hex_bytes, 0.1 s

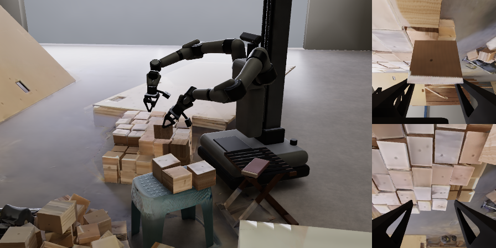R -204 675 2125, -7 100 2, -16 1 -99, 89. L -109 704 1935, -62 78 11, -17 1 -98, 82. Camera 1050, 0 34 94, 100 0 0

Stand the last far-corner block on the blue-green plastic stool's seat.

80080080080080080000082E9427767A580C7928C3
